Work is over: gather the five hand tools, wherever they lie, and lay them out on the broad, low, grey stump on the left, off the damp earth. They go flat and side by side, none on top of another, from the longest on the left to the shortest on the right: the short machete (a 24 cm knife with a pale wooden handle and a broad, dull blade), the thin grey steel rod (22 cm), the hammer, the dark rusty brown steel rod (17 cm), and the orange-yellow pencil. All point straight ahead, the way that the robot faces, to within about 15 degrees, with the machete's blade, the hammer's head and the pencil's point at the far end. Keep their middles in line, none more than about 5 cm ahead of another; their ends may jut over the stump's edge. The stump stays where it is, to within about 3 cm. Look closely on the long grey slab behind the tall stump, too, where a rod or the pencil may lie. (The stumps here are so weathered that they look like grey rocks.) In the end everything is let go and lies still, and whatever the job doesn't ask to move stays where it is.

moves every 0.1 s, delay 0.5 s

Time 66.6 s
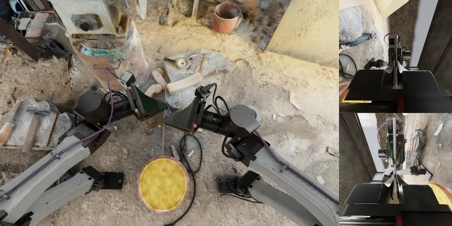C570 R496601284405499532499600500005 L497602295593500537500400499006

R499503498499499500520
R502500503 L502505492497505502495
R503498505 L502507491497506503495
R502498504 L502506491497506503495
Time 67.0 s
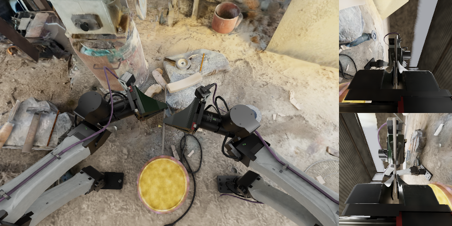C570 R496601284405499532499600500010 L497601296592499538500400499006

R502497503 L502506492497506503495
R510500498500500500500 L493507486497507503495
R519502492500498499500 L484506482497507502495
R531503492501499496500 L471507482500503504495
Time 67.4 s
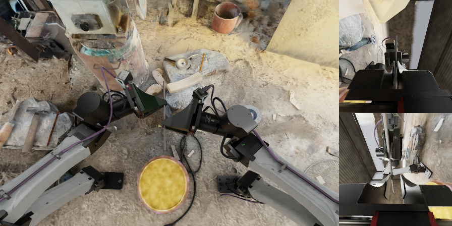C570 R495603282404501529501600498029 L496600298591497542498400497006

R538502492502500494500 L461510482502501505495
R536501505503503491500 L457513486504499508495
R532505515503504488500 L457518490505498510495
R525506525502505485500 L458521491505498512495
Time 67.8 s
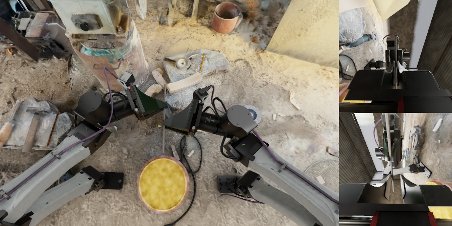C570 R497605282405502530502600497029 L495602296593501537500400501006

R522498531504505485500 L458524491505498513495
R519496533505505484500 L459525491504498514495
R518499535504506483500 L459524491505498514495
R517501535503506482500 L460521490505498515495
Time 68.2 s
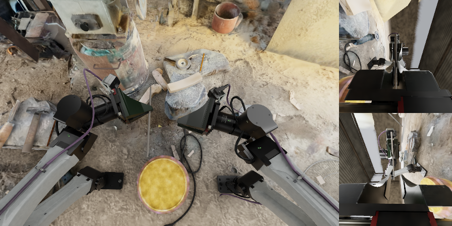C570 R509605285407507535507600499029 L481601294591502542504400496006

R517501537504507481500 L460516490507498515495
R518503539504508480500 L461510490508499516495
R520505541504509479500 L462510489508499517495
R521507542504510478500 L462511490507499518495
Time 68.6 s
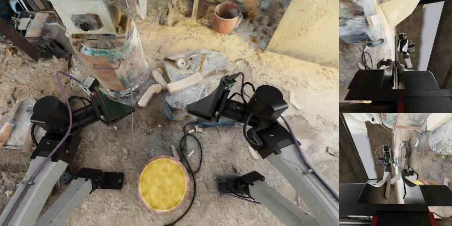C570 R515604298412518543520598501029 L466607295586511550517402493006

R522509542504511477500 L463513490505499518495
R523511542504511476500 L463514491502499518495
R524512543504511476500 L464514492501499517495
R525513543504511475500 L464513492500499517495
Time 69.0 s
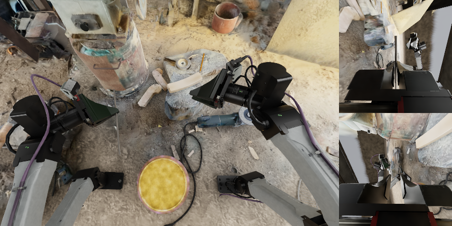C570 R519603310418530549536593502029 L451610296578521560533406489006

R525515542504512475500 L463513492499498518495
R525516542504512475500 L462512493497498519495
R525516541503511475500 L462513494495498519495
R524517541503511475500 L461514494493499518495
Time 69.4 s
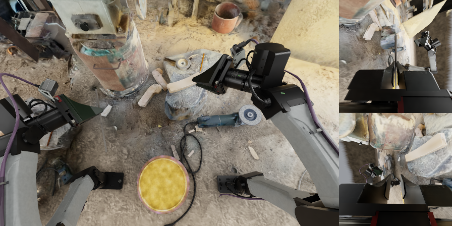C570 R523605324430543557553585502029 L436613298568532566551415490006

R524517540503510475500 L460514494492499517495
R524519538503510475500 L460514494490499516495
R522519537503509475500 L460514494490499516495
R521520537503509475500 L460514493489500516495
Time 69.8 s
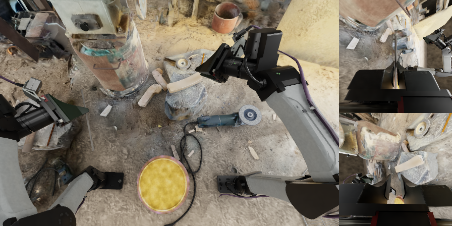C570 R528610337446554565569572498029 L422616299556544570566425494006

R521520537503509475500 L459514493489501515495
R521520537503509476500 L459514494489502514495
R521520536503509476500 L459514493488502513495
R520521535503509476500 L459513493489503513495
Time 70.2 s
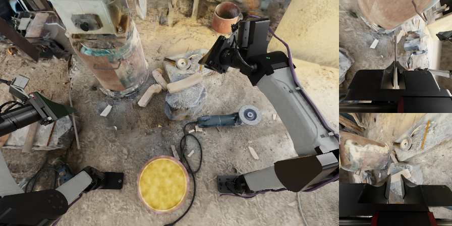C570 R534616350464561570582557493029 L407620300544557569579438501006

R519521535503508477500 L459513493489503512495
R517522534503508478500 L460513492489504511495
R516522534503507480500 L460514492489504511495
R513518529503506483500 L460514492489505510495
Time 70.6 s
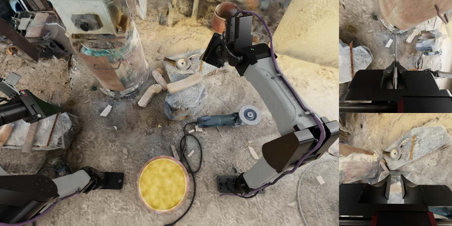C570 R537624362481565574591540487029 L393623302534569564587452507006

R511512526504505486500 L460514492489505510495
R509506522504504488500 L460514492490506509495
R507502521505504489500 L461515492490506509495
R505501519505503491500 L461515492491506508495
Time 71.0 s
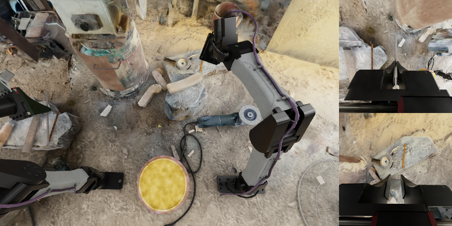C570 R541634372498567574595524482029 L378627303524577559593464509006

R505502516504503491500 L461516492491506508495
R504502515504502492500 L461516492491506508495
R504500514504502493500 L461516492492506507495
R504498513504502494500 L461517492492506507495
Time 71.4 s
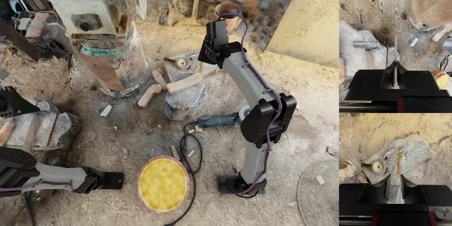C570 R543641378506567574597515479029 L364630305516583553597476508006

R503497513505502495500 L461518492492506507495
R503497513505502495500 L463519492492506506495
R503498513504501496500 L465520493493506505495
R503499511503501496500 L477516491494505503495
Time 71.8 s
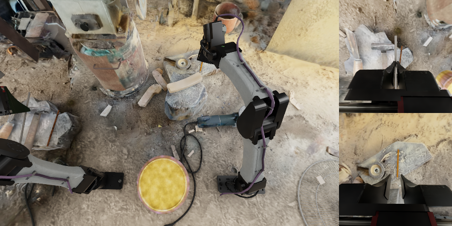C570 R543644380510567574597510478029 L349634306509587549599487505006

R503497510503501496500 L484514490494504501495
R503495508504501496500 L486512491495503501495
R503493508504501496500 L484512493496503501495
R503494508504501496500 L485515492495503500495
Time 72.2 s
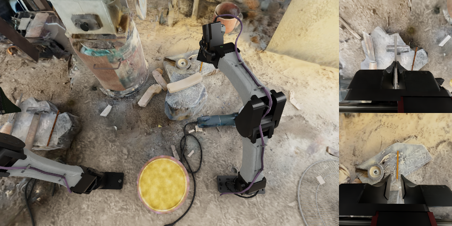C570 R543645382511566575597510477029 L336639308503589546600496502006

R504494507503502496500 L487516491495503500495
R503495506503501497500 L490515491495503500495
R502496505502501498500 L495512491495502500495
R501499502 L494511492496502500495
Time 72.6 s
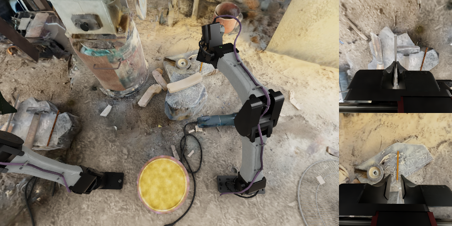C570 R543646382511566575597510478029 L330641308500589545600500500006

L494511492496502500495
L493513493496502499495
L492514493496502499495
L493514493496501500495
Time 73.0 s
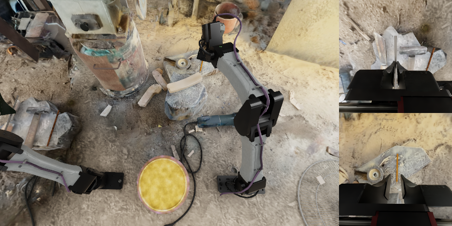C570 R544645384513563576597508477029 L326644308500590544600501499006

L495513492496501499495
L496511492497501500495
L497511492497501499495
L498511492497501499495
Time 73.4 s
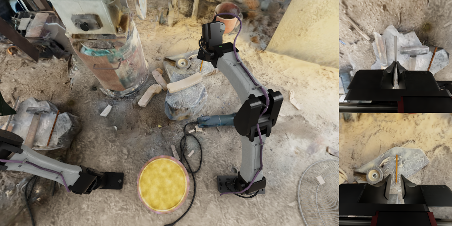C570 R545645384514563576597507476029 L325646308500590543600501498006

L500512491496501498495
L501512491496501498495
L501512491496501497495
L502511492496501497495
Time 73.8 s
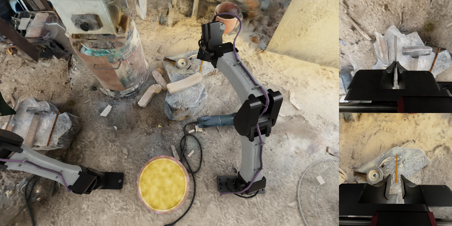C570 R544644384514563576597507477029 L324646308499590544600502498006

L502509494497501498495
L503506496498501498495
L503503498
L502501499
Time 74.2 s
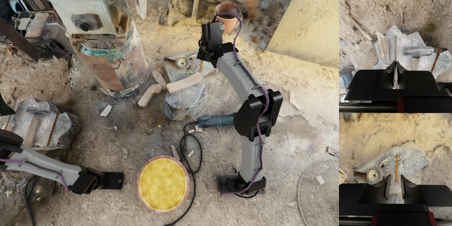C570 R544644384514563576597507477029 L323647307498590543600503498006

L502501499
L502500499
L502500499
L502500499
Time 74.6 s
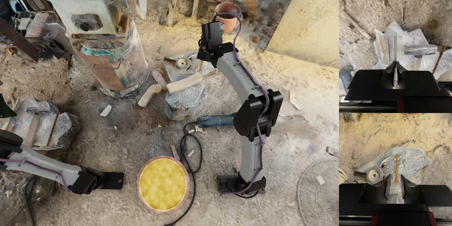C570 R544644384514563576597507477029 L323649306499591542600502497006

hold
hold
hold
R501507504 L501504500
R502514508 L501509500
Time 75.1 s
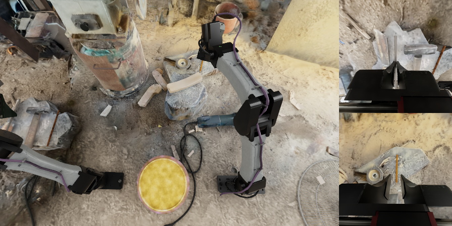C570 R544644384514563576597507477029 L323649306500591541600501497006

R504525514 L501513500
R505530518 L498510502
R504520515 L494501504503500505495
R506512515 L492497505504500506495
R507505516503500501500 L492494506504500506495
R507503518504500501500 L493495505504500506495
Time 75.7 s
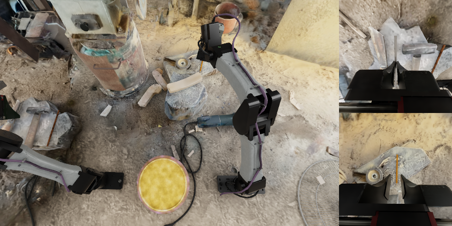C570 R544648385514564576597506476029 L326654304505592538600496497006

R507508515 L494495505504500506495
R507512512 L494497504503500506495
R507511511 L494498504503500505495
R506505509 L494498504503500505495
